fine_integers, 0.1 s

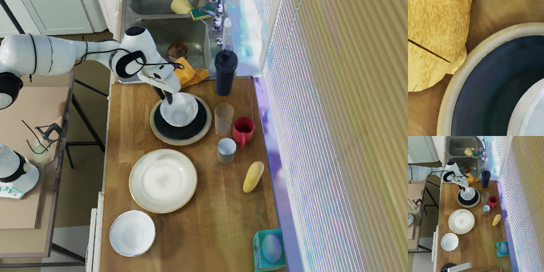R 629 211 90, 22 -19 -96, 71 -64 29, 33. Camera 715 -569 1207, 4 47 -88, 100 -8 0
62914,21125,8964,26214,11625,1792,3320

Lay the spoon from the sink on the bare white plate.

62611,21197,9283,26281,11569,1690,3432
